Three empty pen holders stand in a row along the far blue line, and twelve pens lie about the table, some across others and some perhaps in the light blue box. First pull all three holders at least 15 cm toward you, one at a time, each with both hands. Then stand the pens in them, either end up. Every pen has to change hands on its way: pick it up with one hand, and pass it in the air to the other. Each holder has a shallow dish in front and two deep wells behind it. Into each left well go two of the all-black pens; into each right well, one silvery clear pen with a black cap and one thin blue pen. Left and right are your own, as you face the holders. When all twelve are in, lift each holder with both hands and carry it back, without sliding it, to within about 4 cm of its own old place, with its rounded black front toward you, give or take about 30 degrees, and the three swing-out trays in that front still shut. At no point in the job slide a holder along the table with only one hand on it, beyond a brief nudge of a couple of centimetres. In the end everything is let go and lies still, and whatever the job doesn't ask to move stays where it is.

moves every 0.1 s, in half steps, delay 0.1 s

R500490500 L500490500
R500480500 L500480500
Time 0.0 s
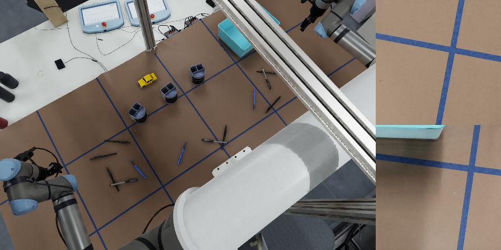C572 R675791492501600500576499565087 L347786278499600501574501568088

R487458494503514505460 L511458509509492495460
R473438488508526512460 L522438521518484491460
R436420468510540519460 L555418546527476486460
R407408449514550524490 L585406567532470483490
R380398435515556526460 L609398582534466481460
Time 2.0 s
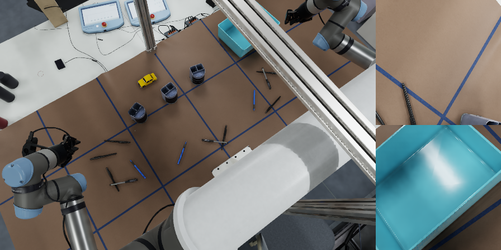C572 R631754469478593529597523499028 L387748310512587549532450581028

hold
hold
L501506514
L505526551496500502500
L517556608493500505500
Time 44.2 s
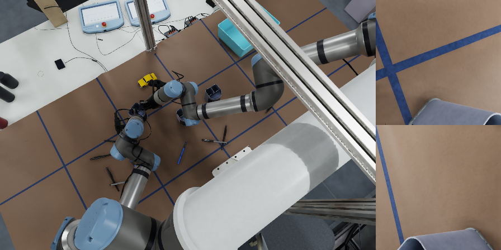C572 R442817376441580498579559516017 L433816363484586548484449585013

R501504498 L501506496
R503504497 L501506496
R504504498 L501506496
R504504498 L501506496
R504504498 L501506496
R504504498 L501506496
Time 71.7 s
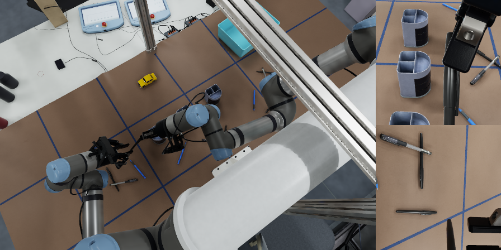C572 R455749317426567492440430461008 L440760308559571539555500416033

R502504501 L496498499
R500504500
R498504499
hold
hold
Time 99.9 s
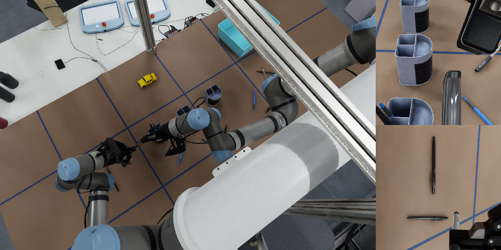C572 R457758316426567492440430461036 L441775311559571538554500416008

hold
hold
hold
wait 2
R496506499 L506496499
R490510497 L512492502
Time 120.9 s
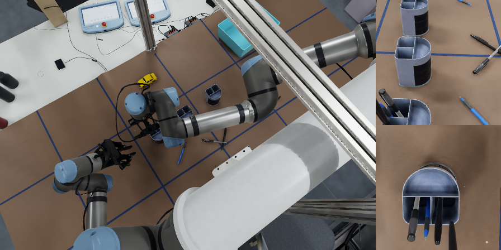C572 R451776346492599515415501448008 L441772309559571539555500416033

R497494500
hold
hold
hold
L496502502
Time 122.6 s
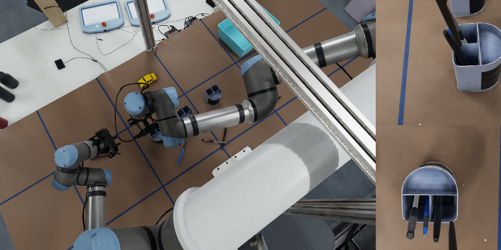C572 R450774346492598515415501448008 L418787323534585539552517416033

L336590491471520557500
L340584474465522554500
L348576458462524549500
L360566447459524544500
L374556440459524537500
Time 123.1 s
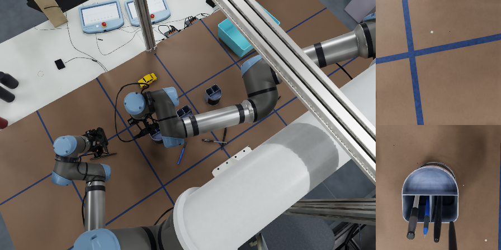C572 R451775346492598515415501448008 L392802323508597522537518409033

L390546438460524529500
L409534440464522525500
L428524449469518519500
L449516461479512513500
L466508475485508509500
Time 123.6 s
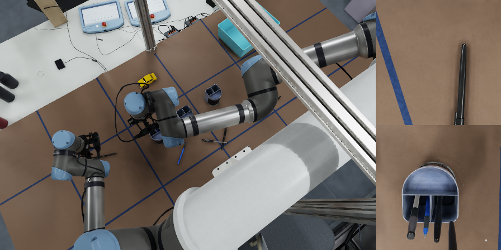C572 R451775346492598516415501448008 L376809314494600503524504403033

L480504486492504504500
L488502493
L494500498
L496498499
hold
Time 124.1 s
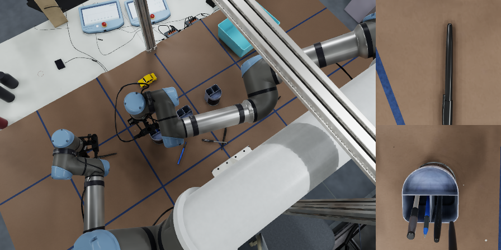C572 R451775346492598516415501448008 L373810312492600498522500402033

hold
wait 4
R501510498 L504510501
R501520498 L509518502
R503530497 L513526503
R504538495 L517534504
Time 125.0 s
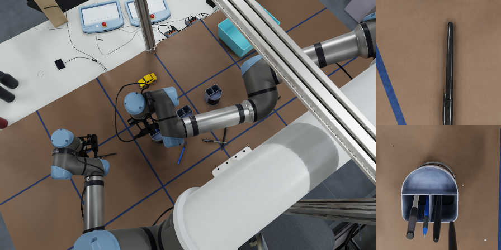C572 R450775346492598515415501448008 L373810312492600498522500402033

R505544494 L520536504
R505546494 L520538504
R505546494 L520538504
R505546494 L520538504
R505546494 L520538504
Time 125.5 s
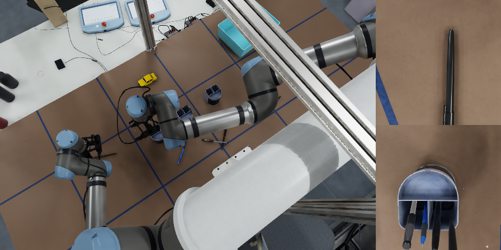C572 R451781345492598515415501448008 L375815312492600498522500402033

R505546494 L520538504
R505546494 L520538504
R505546494 L520538504
R505546494 L520538504
R507546495 L522540502500498500500
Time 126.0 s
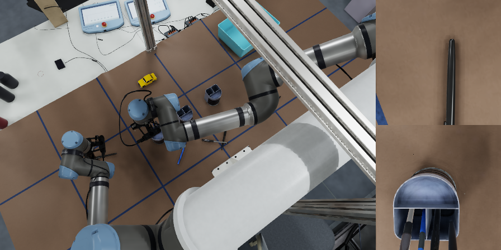C572 R451787345492598515415501448008 L378821313492600498522500402033

R507548495 L522540502
R507548495 L522540502
R507548495 L520538504
R505546494 L520538504
R505546494 L520538504
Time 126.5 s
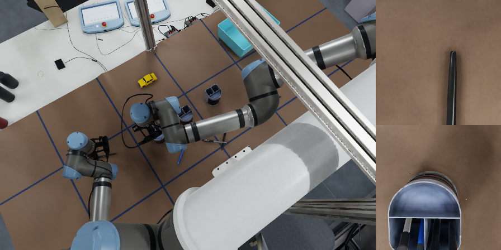C572 R452793344492598515415501448008 L381826313492600498523500403033

R505546494 L519540502
R505546494 L516540503
R505546494 L516540503
R505546494 L512542502
R505544494 L509542502
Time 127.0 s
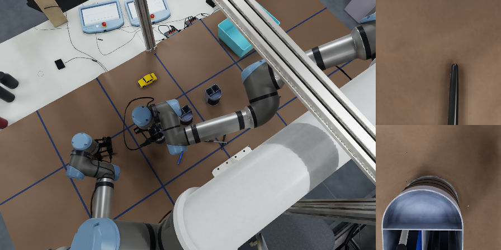C572 R452800343492598515415501448008 L383832314492600498523500403033

R505540494 L504540501
R504536493 L503536500
R502526494 L503526500500500500485
R501516496 L501518498500500500485
R499508494500498500514 L503512500500500500485
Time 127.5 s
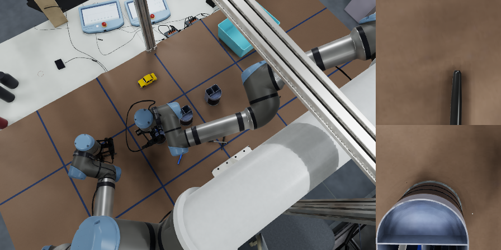C572 R453806343492598516415502448008 L383837314492600498523500403033

R498502496499498502508 L503508500
R497498495499498502508 L503504500500500500489
R498496496499498502508 L503504500
R498498496500500500505 L503502500500500500483
L501502498500500500483
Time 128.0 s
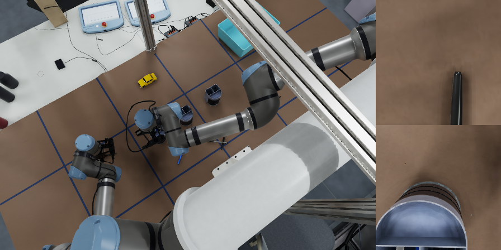C572 R453806342492598515415501447018 L384838314492600498523500403017

L501500498500500500485
L500500500500500500486
R500488500 L498488499500500500490
R498476499 L500476500500500500490
R498458499 L507452501504496493490
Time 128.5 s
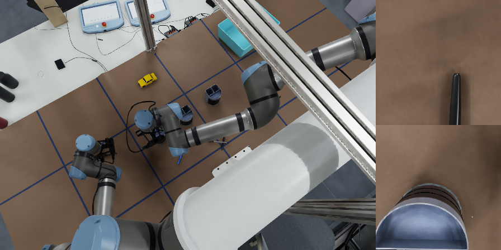C572 R453807342492599515415502447016 L384838314492600498523500403011

R497442500 L513432503507494485490
R500430503499500504520 L540412508509490476490
R502420507496500507520 L565396512511488471490
R513412503493500518520 L595386517514486467490
R523408501491502524520 L617380522515486466490
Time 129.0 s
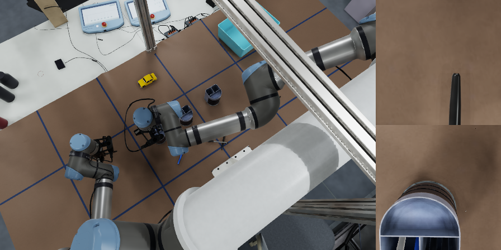C572 R453797341491598515415500447020 L388828315500600501526501404011

R538406498487502531512 L631378523515486466490
R535428498490502525500 L604404519512488473490
R544426497490502528500 L610404518512490473490
R551424495490502528500 L614402519512488473490
R558416493489502532500 L627392522513488469490
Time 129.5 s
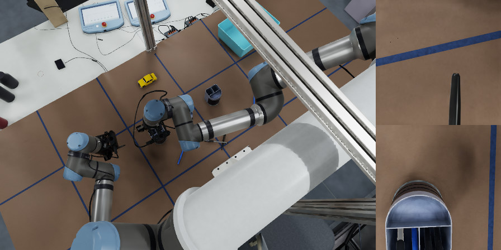C572 R456786340479597510415487448036 L404814318515599508532503405011

R563410493488502534500 L637384525514486467490
R552430494490502528500 L607408518510490475490
R553428492490502528500 L610404518510490475490
R555424491489502529500 L614402519512490473490
R559416489488502534500 L626392521514488470490
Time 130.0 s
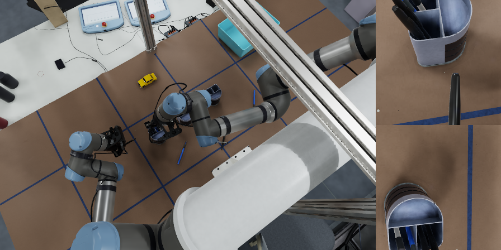C572 R464773339462593504419469451036 L424798321529594516539504408011

R563410490486502535500 L636384524514486467490
R550428492490502528500 L608410517510490475490
R552426491490502528500 L612408518510490475490
R555424491489502529500 L617404519512490473490
R559416489489502532500 L629392523513488469490
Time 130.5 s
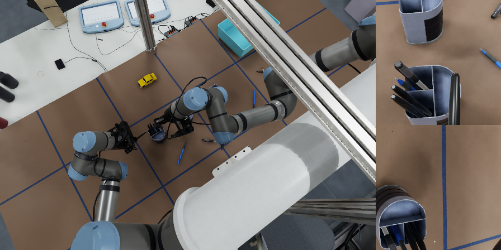C572 R472761337448585500424454454036 L441783324541588524545503411011

R563408490486502535500 L640384525514488467490
R550428492490502528500 L610408518512490473490
R550426492489502529500 L612406518512490473490
R545436493489502529500 L598418516512490473490
R542438493488502534500 L593422517513488469490
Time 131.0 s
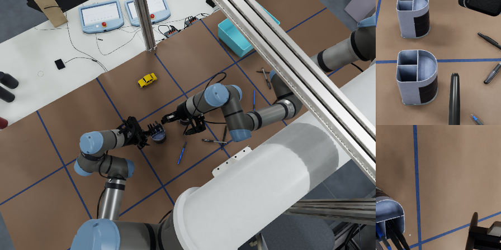C572 R480749335435576495433439458036 L459768328552579532551502414011

R532454496491502526500 L568442512509492476490
R523470498493502518500 L546460507507494482490
R514482499497500510500 L526476503505496491490
R507492501 L513488503
R504496501 L507492501
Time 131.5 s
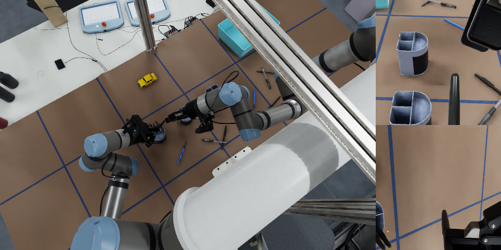C572 R484743334426567493440430461036 L469760329559572538555500416011

R503498503 L503496500
hold
hold
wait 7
R495508496 L505494504
R491512495 L509488505
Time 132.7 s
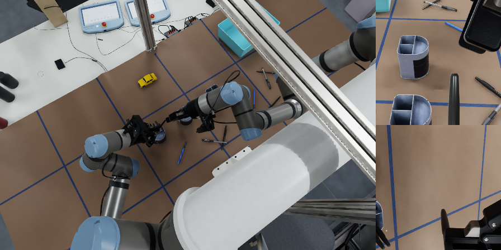C572 R485742334426567492441429461036 L470760329559571539555500417011

R485518493 L513482506
R481520492 L519478505
R478520492 L522476505
R477520494 L523476503
R481514495 L520482504
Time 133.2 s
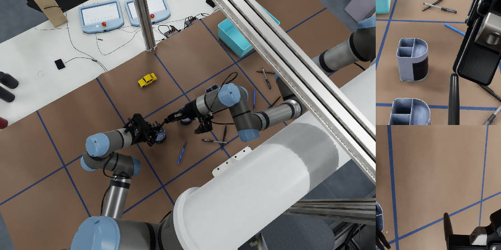C572 R483745334426567492441430461036 L471757330559571539555500417011

R485510496 L516486503
R491504495 L510492503
R495502496499500502464 L506494502
R497500497499500502464 L504496501
R497498497499500502464 L503498500
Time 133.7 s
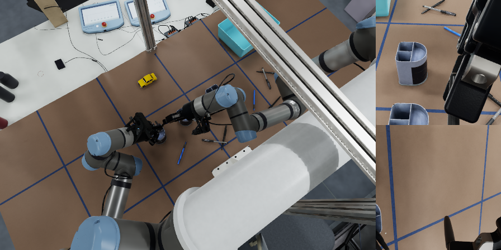C572 R481747334426567492441430461036 L473756330559571539555500417011

hold
R500500497500500500473
R501500498500500500488
R501500498500500500492 L500500500500500500522
R501500498500500500492 L500500500500500500522
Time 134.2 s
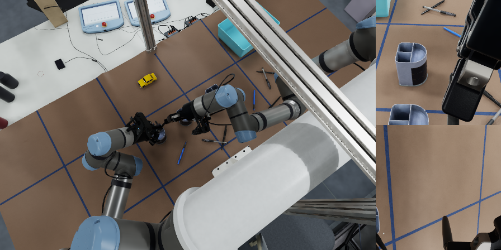C572 R480746334425566492441429461008 L473755330559571539555500417011

R501500498500500500492 L500498500500500500522
L500498500500500500522
R509490505 L492488494500500500519
R518480512 L483480489
R527466520 L473468483
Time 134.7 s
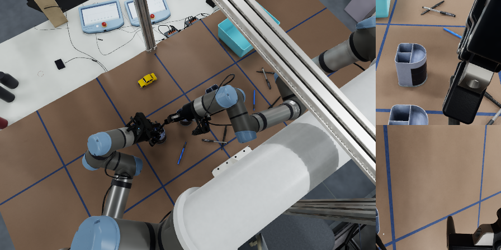C572 R481746333425566492441429461007 L474755330559571539555500417032

R535460526 L462460477
R531466523 L468466482
R522476518 L476476485
R514486511 L485486490
R509494508 L491492495
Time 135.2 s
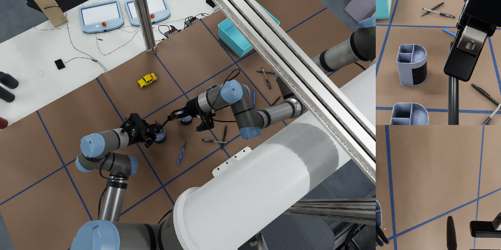C572 R484741336425566492441429461007 L470751328559571539555500417032

R505498507 L494496498
R503500505 L496498499
R502500504
hold
hold
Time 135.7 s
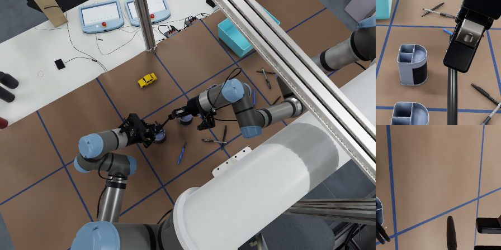C572 R485741336425566492441429461007 L469749327559571539555500417032

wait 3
R496514507505500494493
R489550535515498479493
R484596575529496459493
R486638621542494436493
R498664662548494417493
R519668690548494405493
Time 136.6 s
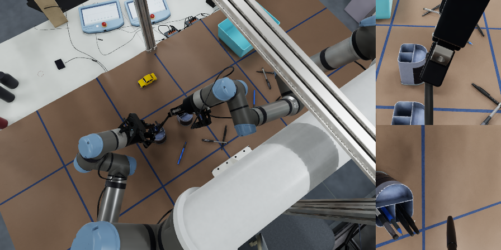C572 R484748342433574497434439455007 L469750327559571539555500417032

R543650699543494401493
R556618684534496409493
R555580644523498425493
R542546597512500451493
R527522556507500470493
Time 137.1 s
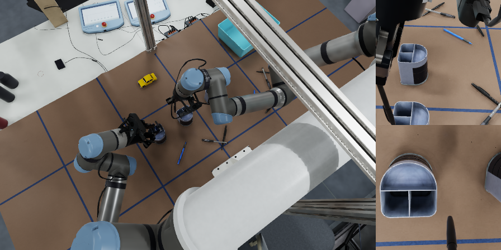C572 R489773372478596516418490444007 L469750327559571539555500417032

R513508529503500484493
R505502512501500493493
R501500506
hold
hold
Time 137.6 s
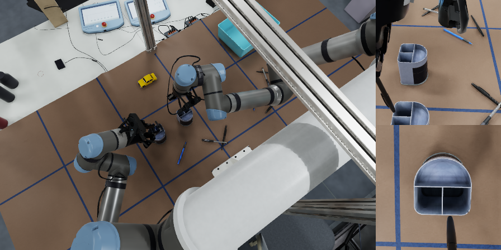C572 R492775377487598518417500444007 L469750327559571539555500417032

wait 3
L503504503498498499500
L512520510491492498500
L526546519483482499500
L541578526472472500500
L557612529461462504500
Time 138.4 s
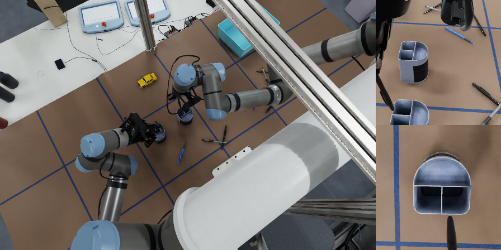C572 R492774377487598518417500444007 L470752328558572539558497418032

L567644522451452509500
L574672504445446517500
L576694480440444526500
L573704449438446534500
L568704418439450543500
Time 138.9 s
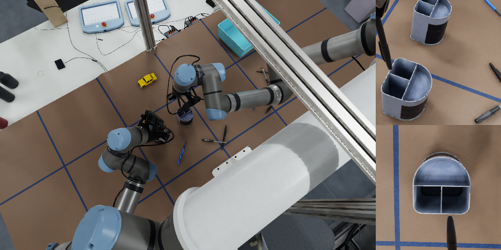C572 R492774377487597518417500444007 L480774331545584532576483438032

L556694391441456550500
L545674374445464553500
L533648366453472554500
L522618370461480551500
L513588387470488543500
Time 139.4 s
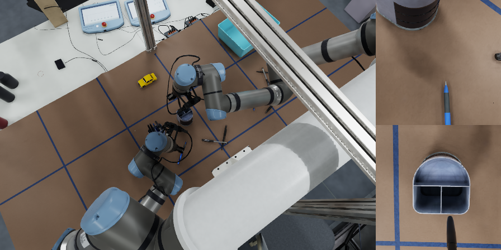C572 R492774377487597518417499444007 L488800318520597513591487460032

L507560413479492532500
L503536443487496523500
L501518467493498512500
L501508483496500507500
L501504493
